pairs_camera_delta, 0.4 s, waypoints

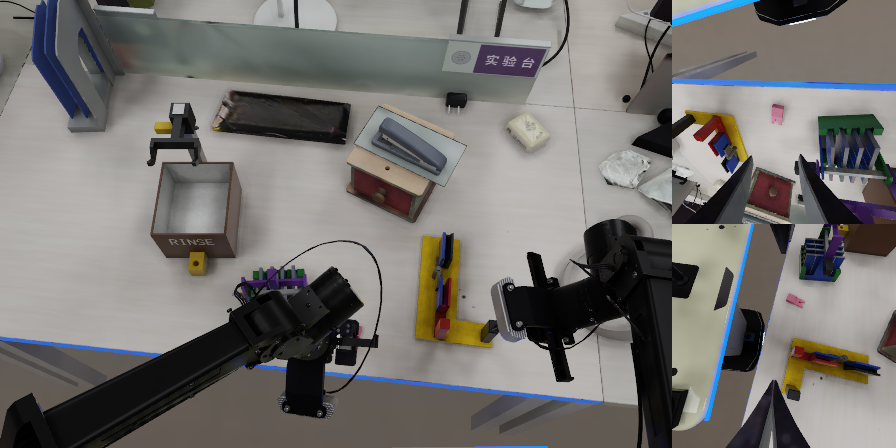R 232 148 794, -63 38 68, -7 -90 43, 0. L -10 175 829, 25 28 93, -96 -3 27, 43. Camera 953, -1 -44 -90

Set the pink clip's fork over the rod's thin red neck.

R: position x=+2 y=+4 z=-1 rotation rx=-1.3 ry=+0.6 rz=+0.2 | L: position x=+20 y=+16 z=+59 rotation rx=+12.2 ry=-5.1 rz=+8.8 grip=+1
